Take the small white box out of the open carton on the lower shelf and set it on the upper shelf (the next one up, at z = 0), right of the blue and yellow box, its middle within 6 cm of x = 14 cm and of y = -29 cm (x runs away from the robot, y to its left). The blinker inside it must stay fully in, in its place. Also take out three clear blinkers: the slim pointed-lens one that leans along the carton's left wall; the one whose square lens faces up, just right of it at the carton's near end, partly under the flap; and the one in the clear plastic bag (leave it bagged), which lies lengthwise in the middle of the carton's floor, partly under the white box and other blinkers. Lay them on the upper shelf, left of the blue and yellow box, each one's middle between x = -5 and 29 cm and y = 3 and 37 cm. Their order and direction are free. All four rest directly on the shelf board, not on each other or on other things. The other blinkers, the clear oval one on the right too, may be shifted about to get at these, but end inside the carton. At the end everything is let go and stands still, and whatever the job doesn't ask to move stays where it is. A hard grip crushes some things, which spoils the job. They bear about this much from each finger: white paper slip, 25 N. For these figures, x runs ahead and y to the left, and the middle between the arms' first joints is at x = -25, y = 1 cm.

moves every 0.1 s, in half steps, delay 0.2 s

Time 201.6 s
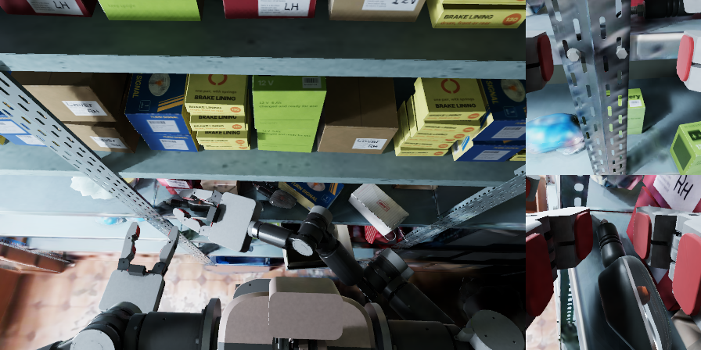C567 R432749329415536539533479592032e566745270 L412760312509529595599505489106e349705220

hold
hold
R500500500500500500505
R500500500500500500507
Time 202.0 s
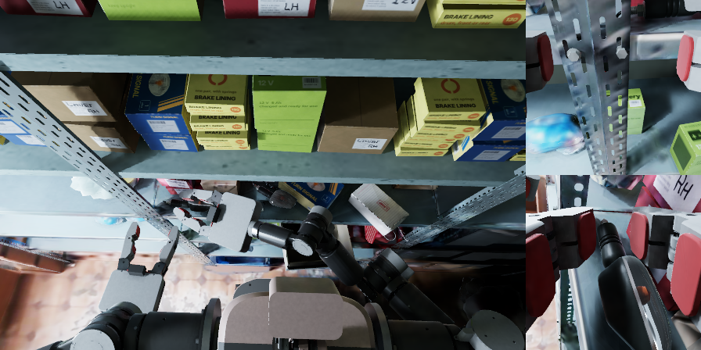C567 R432749329415536539533479592038e566745270 L412760312509529595599505489106e349705220

hold
hold
R500500500500500500505
hold
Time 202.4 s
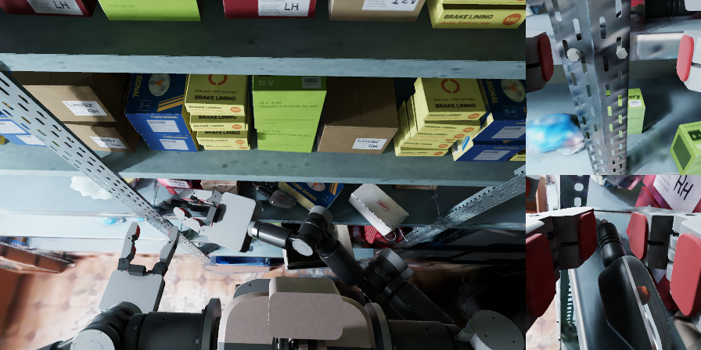C567 R432749329415536539533479592041e566745270 L412760312509529595599505489106e349705220

hold
hold
R500500500500500500508
hold
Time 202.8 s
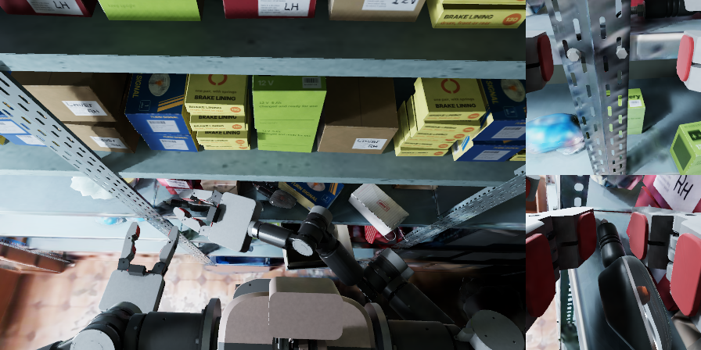C567 R432749329415536539533479592043e566745270 L412760312509529595599505489106e349705220

hold
R500500500500500500505
R500500500500500500508
hold
